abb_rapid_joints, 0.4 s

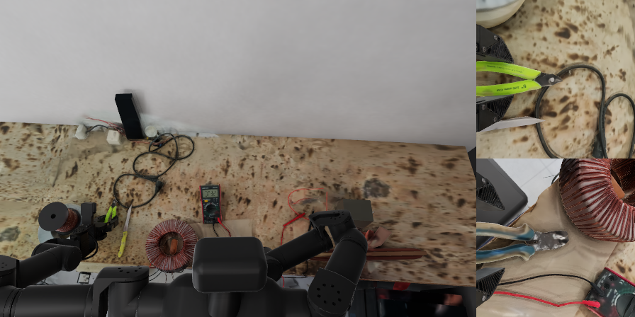R joints -64 -31 120 -136 -98 13 -73, 166 27 28, 30 33 -90, 73 -68 0, 73. L joints -30 100 -84 -109 90 -6 9, 324 521 24, 61 1 -80, 1 -100 0, 43. Camera -20 -27 1282, 46 2 -89, 6 -100 1
T_ROB_R: MoveAbsJ [-63.5,-31.4,120.0,-136.2,-97.7,13.1,-72.7], vmax, fine, tool0;
T_ROB_R: g_MoveTo 73.4;
T_ROB_L: MoveAbsJ [-29.5,100.2,-84.4,-108.9,89.6,-6.2,9.1], vmax, fine, tool0;
T_ROB_L: g_MoveTo 43.2;

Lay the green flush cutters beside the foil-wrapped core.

T_ROB_R: MoveAbsJ [-62.0,-32.6,122.7,-134.9,-93.4,13.2,-70.4], vmax, fine, tool0;
T_ROB_R: g_MoveTo 32.5;
T_ROB_L: MoveAbsJ [-29.2,98.3,-84.7,-107.1,89.4,-6.2,9.2], vmax, fine, tool0;
T_ROB_L: g_MoveTo 56.2;
